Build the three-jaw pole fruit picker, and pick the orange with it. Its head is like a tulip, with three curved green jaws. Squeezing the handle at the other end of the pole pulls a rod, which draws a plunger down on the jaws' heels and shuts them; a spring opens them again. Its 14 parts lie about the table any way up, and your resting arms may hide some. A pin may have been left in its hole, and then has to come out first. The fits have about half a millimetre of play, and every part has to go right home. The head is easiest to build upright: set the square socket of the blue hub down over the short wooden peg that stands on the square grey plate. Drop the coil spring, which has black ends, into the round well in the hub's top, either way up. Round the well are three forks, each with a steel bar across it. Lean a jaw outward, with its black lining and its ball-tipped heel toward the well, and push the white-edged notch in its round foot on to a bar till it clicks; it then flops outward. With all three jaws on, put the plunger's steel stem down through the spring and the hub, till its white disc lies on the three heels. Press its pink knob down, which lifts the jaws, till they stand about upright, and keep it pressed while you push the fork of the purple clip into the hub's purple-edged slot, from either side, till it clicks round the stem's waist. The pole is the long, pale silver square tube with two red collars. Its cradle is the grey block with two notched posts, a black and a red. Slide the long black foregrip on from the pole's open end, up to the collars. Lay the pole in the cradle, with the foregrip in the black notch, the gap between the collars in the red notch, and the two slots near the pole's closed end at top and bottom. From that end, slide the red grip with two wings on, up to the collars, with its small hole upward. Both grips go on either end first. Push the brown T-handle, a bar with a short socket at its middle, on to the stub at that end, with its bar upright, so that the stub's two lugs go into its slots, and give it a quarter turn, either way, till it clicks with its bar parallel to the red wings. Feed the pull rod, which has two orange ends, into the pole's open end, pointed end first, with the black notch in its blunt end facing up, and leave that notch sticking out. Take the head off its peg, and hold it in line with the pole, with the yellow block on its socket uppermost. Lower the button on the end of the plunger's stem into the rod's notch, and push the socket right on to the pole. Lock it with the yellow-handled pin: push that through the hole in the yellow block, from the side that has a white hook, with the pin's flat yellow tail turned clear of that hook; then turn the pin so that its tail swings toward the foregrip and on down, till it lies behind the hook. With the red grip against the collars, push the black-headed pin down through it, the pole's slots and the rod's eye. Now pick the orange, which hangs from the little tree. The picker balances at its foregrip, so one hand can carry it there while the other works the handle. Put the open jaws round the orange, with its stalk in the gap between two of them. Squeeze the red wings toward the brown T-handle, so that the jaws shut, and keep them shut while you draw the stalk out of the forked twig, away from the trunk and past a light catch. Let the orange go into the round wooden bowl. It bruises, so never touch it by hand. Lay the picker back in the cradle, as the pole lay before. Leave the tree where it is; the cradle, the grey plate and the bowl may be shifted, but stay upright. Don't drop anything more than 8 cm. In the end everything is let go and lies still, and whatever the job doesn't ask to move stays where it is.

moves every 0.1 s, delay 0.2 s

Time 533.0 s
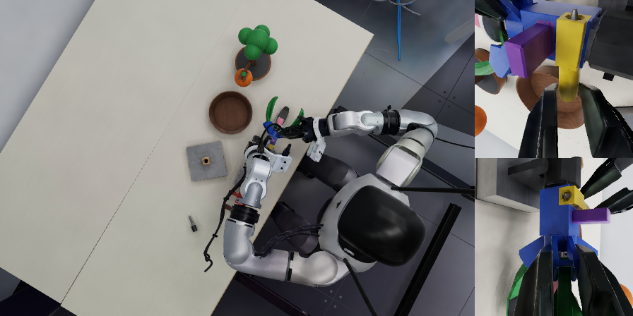C588 R532753277412547487452415522016e618732282 L514756272502587549467547418014e501708206

L502501499515501493490
L502501499516501493490
L502501499516501493490
L502501499510501496490
L501502499504501499490
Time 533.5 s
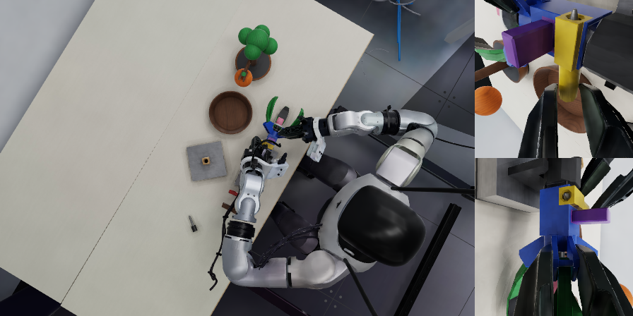C588 R532753277412547487452415522016e618732282 L514757273511571569475570433014e501713197

L501502499
L501502498
L501502498
L501502498
L501502498
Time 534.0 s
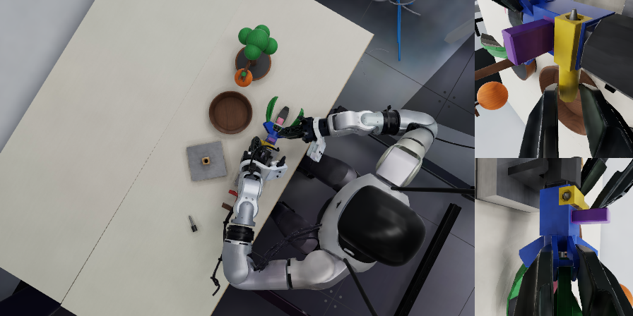C588 R532753277412547487452415522016e618732282 L514757273513566574477574437013e502714194

L501502499
L501502499
L501502499
R501500500 L501502499499500500514
R502501502500500500490 L501501499499500500508
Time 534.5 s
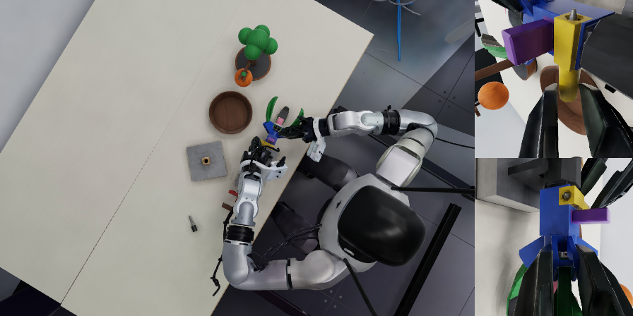C588 R532753277412547487452415522016e618732282 L514757273513566574476575438013e502715194

R501501502500500500514 L501501499499500500505
R501501502500500499510 L498499501
R501502505500502499506 L498498501
R501504508501504498500 L498498501
R501504508501504498500 L498499501
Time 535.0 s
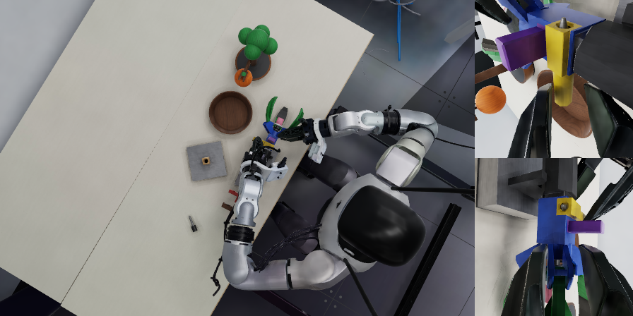C588 R532752275412545484453414521026e618732282 L515758272514567573476573437022e502715194

R501504509501504498500 L498499501
R502504507501503498500 L495489490
R502504505 L492479480501499499500
R510498505 L487477476502493494505
R518492505 L484479481504488488505
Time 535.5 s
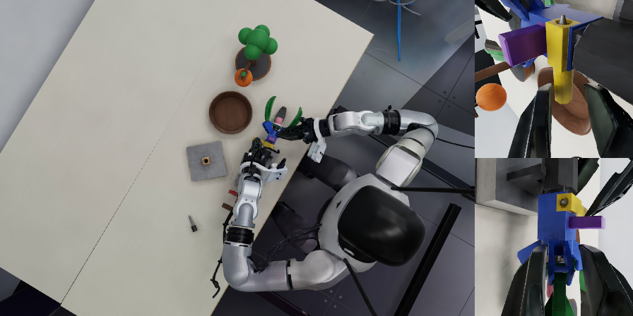C588 R532753276412545486453415522026e619731281 L514756270513568572476573436022e502714192

R522486503 L481484484505485485500
R522482502 L478487485505483485500
R513486502 L478490484505483485500
R503489500499499503500 L478492483505483485500
R498493500 L477493482505482485500
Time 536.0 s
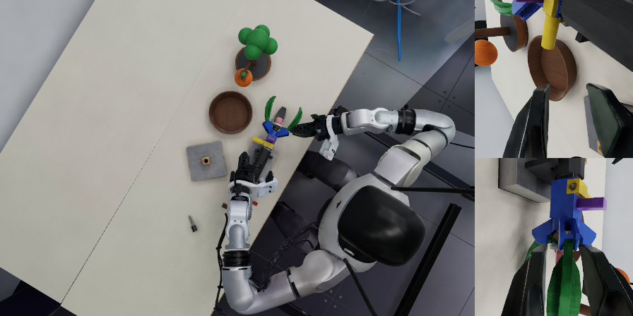C588 R541751279413549488450416522026e625725280 L506751260510564576503576435026e504709180

R499497499 L477493482505482485500
L477494481505482485500
L478496481505482485500
L478497480504482485500
L478498479504482486500
